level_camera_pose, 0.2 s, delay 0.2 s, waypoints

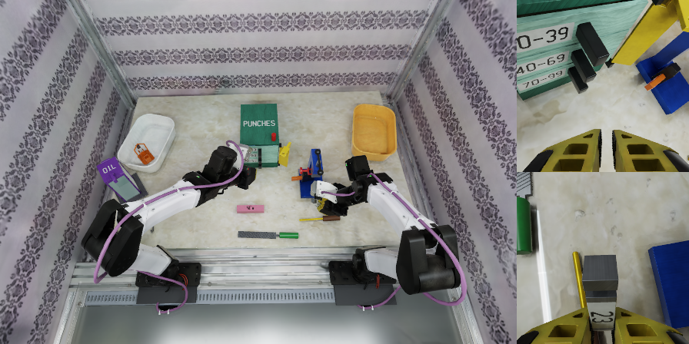R 189 879 363, -56 82 9, 16 1 99, 12. L -40 821 463, 57 63 53, 82 -33 -47, 8. Camera 957, -2 87 49, 100 2 0
R547720341444582509516501599012 L490705366557563553582467453008

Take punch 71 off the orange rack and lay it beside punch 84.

R530719341475597501494497600008 L455707374532580551593484466015
